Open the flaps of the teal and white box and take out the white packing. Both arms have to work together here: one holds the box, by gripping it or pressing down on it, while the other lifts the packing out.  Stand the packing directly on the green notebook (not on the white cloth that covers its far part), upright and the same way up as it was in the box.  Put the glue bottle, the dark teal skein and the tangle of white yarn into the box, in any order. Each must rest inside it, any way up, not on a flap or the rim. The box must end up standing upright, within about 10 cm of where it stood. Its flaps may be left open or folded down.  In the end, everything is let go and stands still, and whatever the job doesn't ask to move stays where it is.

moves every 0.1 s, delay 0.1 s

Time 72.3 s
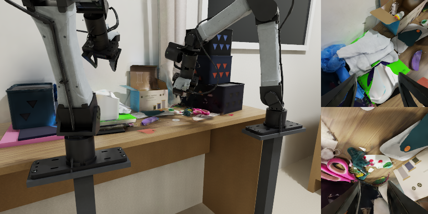C513 R525542481489594533405480523045 L452508445499578563598514484067

R504525497497496492500
R503522496497496493500
R503519496498497494500
R502517496498497494500
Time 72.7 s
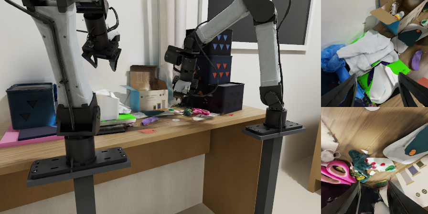C513 R525545481490594532404482522045 L452508445499578563598514484067

R502516497498497494500
R502515497498497495500
R502515497498498495500
R501512497498498496500
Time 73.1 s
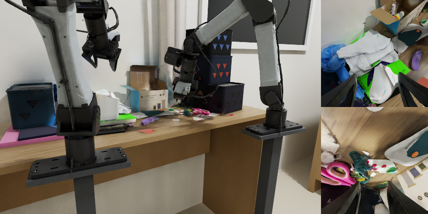C513 R526547480492595531403485521045 L452508445499578563598514484067

R501507498499499497500
R500503498
hold
hold
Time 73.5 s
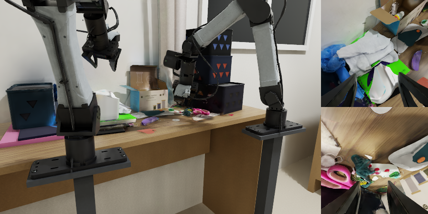C513 R526549480494595530403487520045 L452508445499578563598514484067

hold
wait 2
R502507498499499498500
R504515497498497495500
R506520495497496494500
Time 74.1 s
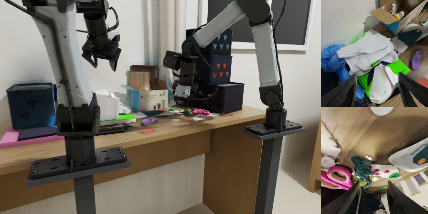C513 R526551480495595530403489520045 L452508445499578563598514484067

R507520495497496494500
R505514496498497496500
R503511498498498497500
R502510498
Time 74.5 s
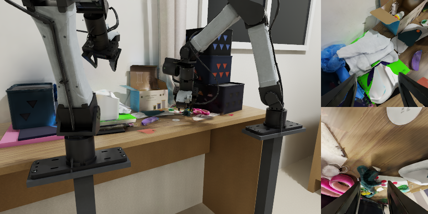C513 R528556478501596526402496517045 L452508445499578563598514484067

R502510498498500498500
R503510498498500498500
R502507499
R502507499499500499500
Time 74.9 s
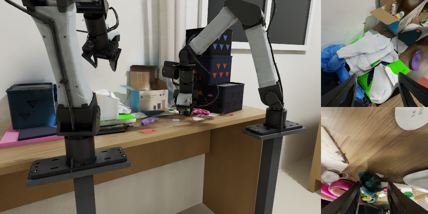C513 R529559478503597525401499517045 L452508445499578563598514484067

R502507498499500498500
R502507498
R501505499
R501505499
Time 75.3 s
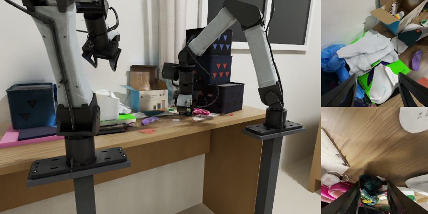C513 R529559478504597525401500516045 L452508445499578563598514484067

R501505499
R501505499
R501505499
R501505499
R501505499
R501505499
R502505499
R501505499
R502505499
R501505499
R501505499
R502505499499500499467
R501505499499500499467
R503505498498500499479
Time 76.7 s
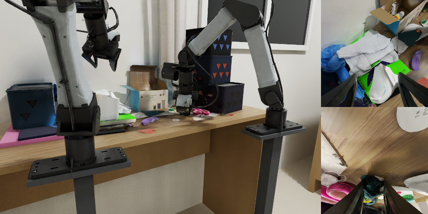C513 R528559478503597526401499516032 L452508445499578563598514484067

R503505498498500499480
R504504498498500499480
R504505498498500499480
R503505498
R504505498
R504505498
R504505498
R504505498
R504505498
R504505498
R504505498
R504505498
R504505498
R504505498
R504505498
R504505498
R501496499499500501490
R499488501501500504490
R495474503503500508490
R492460504505500512490
R489442506509500517490
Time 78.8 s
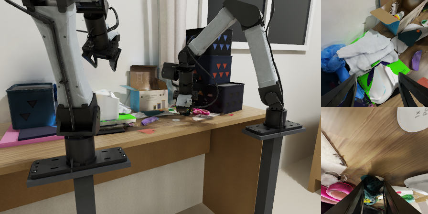C513 R528558478502596527401497516032 L452508445499578563598514484067

R487429508511500521490
R479428499506503522490
R470433491500505522490
R461434485496507523490
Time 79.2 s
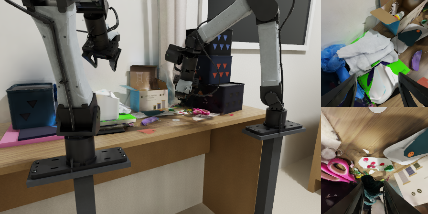C513 R524541479488593533403481517032 L452508445499578563598514484067

R455429482494509527490
R458438489492514525490
R461448497490518523490
R463459504489520520490
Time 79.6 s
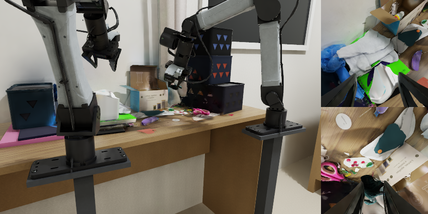C513 R511525476473591531411464528032 L452508445499578563598514484067

R464471506487521517490
R466476507486521516490
R466474508486522516490
R467473508486522516490
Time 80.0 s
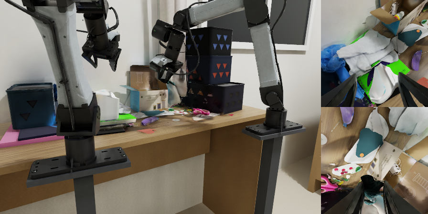C513 R501522478469592526422460549032 L452508445499578563598514484067

R467474509486522516490
R466476513487521515490
R467477517488520514490
R475479516491516512490
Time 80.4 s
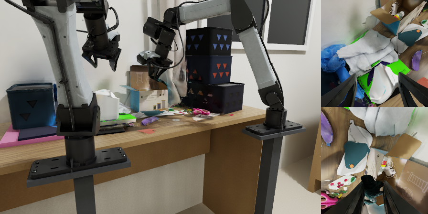C513 R489519482465591522437460567032 L452508445499578563598514484067

R482483517493513509490
R486484517495510508490
R486485517497509508490
R489486515497507506490
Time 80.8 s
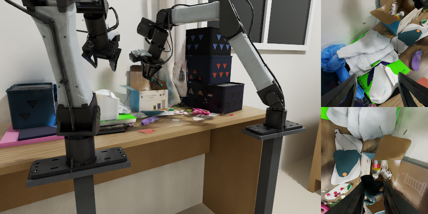C513 R484519487464591521446461574032 L452508445499578563598514484067

R491485513497506506490
R492484513498506506490
R494484512498505506490
R494484511499505506490
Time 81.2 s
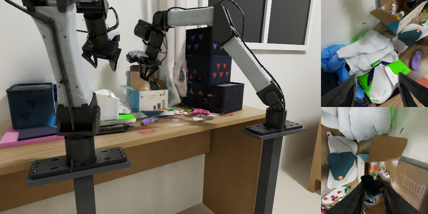C513 R481520489465591521449463577032 L452508445499578563598514484067

R494485511499505506490
R495485510499505506490
R497485509499504506490
R500484507499503505490
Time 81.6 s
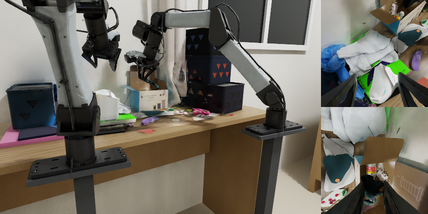C513 R479521491465591521451463579032 L452508445499578563598514484067

R500483506499503505490
R500483505499502505490
R500483505499502506490
R500484505499502505490
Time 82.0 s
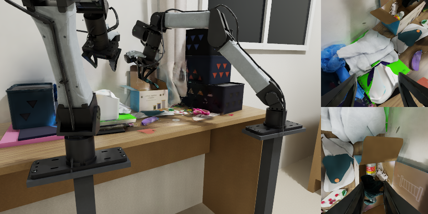C513 R479521492465591521451463579032 L452508445499578563598514484067

R500485504500502505490
R499486502500501504490
R500491499
R500491499
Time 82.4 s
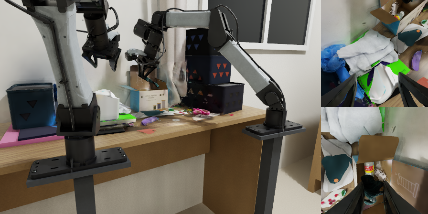C513 R479518493463590521454462580032 L452508445499578563598514484067

R501493500
R501494500
R501494500
R501494500
R501494500
R501494500
R501495500
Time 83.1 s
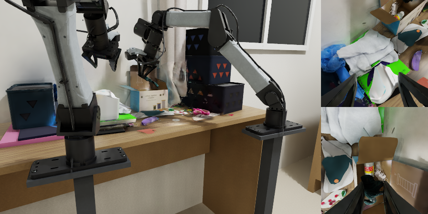C513 R479518493462590521454462580032 L452508445499578563598514484067

R501497500
hold
hold
R500502500
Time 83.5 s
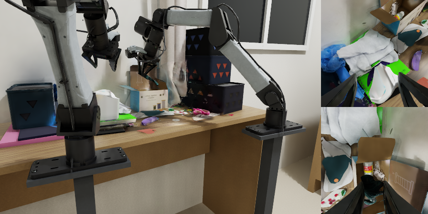C513 R479516493461590521454461580032 L452508445499578563598514484067

R500502500
R500502500
R500502500
R500502500
R500502500
R500502500
R500502500
R497516504499501498490
R494529508498501496490
R495542514497502494490
R495554520496503492490
R499559521495504491490
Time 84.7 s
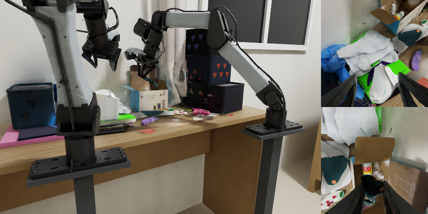C513 R478522496463591521455463581032 L452508445499578563598514484067

R501557521496504492490
R501547515497503494490
R498540511498502495490
R496538508498501495490
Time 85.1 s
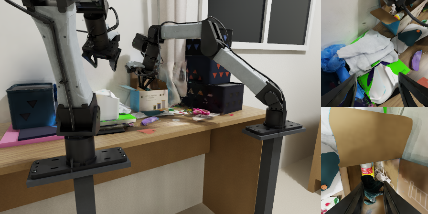C513 R479533501469593519456468584032 L452508445499578563598514484067

R496541508497501495490
R499535506497501495490
R501527503498501496490
R501519502499501497514
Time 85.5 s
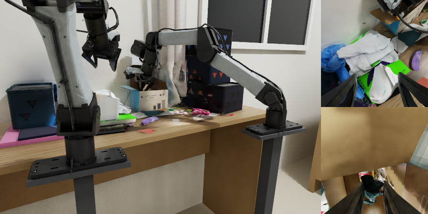C513 R478540502471594518455470585032 L452508445499578563598514484067

R500516501499500497514
R501516500499500497511
R500517501
R501518500499500497500
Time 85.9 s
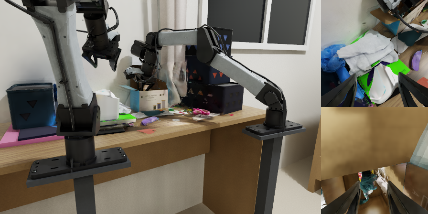C513 R478540503471594518456470584045 L452508445499578563598514484067

R501516500
R502510500
R502505499
R502493498500500500500
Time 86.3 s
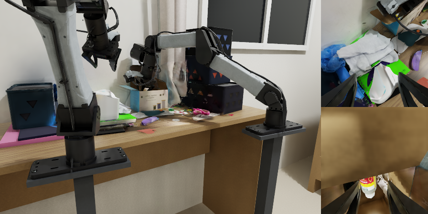C513 R478543503472595517455472585045 L452508445499578563598514484067

R503481496501500502500
R503469495502500504500
R504458494503500505500
R504437492505499508500
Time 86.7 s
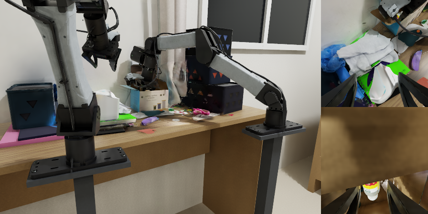C513 R479544502475595516455474585045 L452508445499578563598514484067

R505424489507499510500
R510417485507499511500
R514417483507499511500
R524428478506499510500
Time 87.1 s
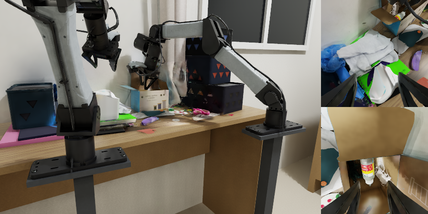C513 R483527500468593520457467584045 L452508445499578563598514484067

R532439473505499508500
R525456478503499506500
R511468486503499505500
R502480492502499504500
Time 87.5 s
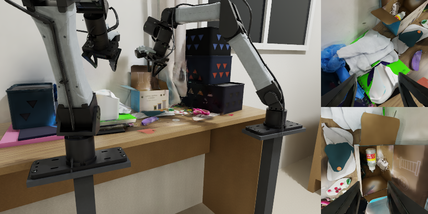C513 R490514494464590523458462583045 L452508445499578563598514484067

R500487494501499503500
R499484494501499503500
R499484494502499503500
R499484495502499503500
R500485495502499503500
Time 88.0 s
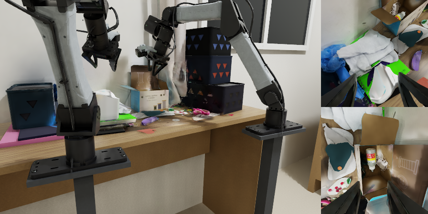C513 R491514494464590523458462582045 L452508445499578563598514484067

R500488497
R500494499
R500501500
R499503500
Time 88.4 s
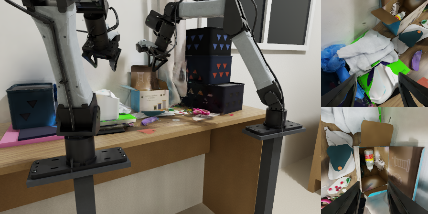C513 R491510493461589524459460582045 L452508445499578563598514484067

R499503500
R500503500
R500503500
R500503500
R500503500
R500503500
R500503500
R500503500
R500503500
R500502500
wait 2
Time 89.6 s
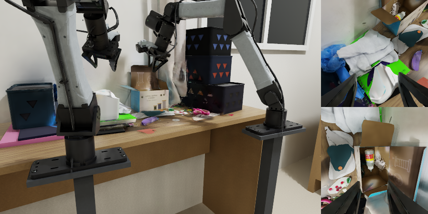C513 R491511493461589524458460582045 L452508445499578563598514484067

hold
hold
hold
hold
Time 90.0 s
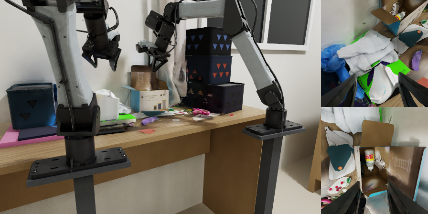C513 R491511493461589524459460582045 L452508445499578563598514484067

hold
hold
hold
hold
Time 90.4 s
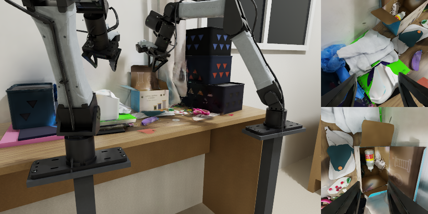C513 R491511493461589524459460582045 L452508445499578563598514484067

done
